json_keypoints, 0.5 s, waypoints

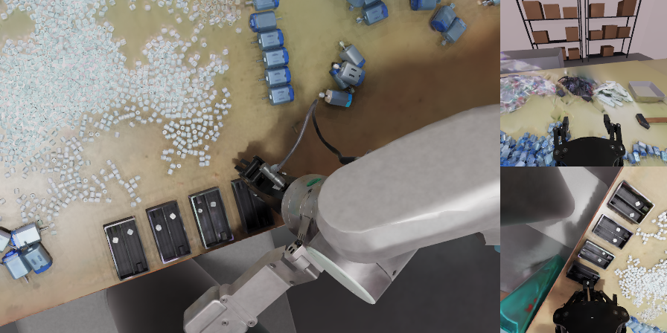R 204 -96 29, 0 0 -100, 86 51 0, 3. L 570 232 254, 96 -13 -26, -14 -99 -1, 70. Camera 346 94 694, -16 -26 -95, -27 -91 30
{"right": {"points": [204.8, -95.7, 148.8, 194.4, -102.1, 28.9, 214.4, -90.3, 28.8]}, "left": {"points": [454.7, 247.3, 284.7, 563.3, 187.1, 253.0, 575.7, 276.2, 254.1]}}

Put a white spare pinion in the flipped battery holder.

{"right": {"points": [203.3, -86.9, 146.8, 194.3, -92.4, 26.9, 211.5, -82.3, 26.8]}}
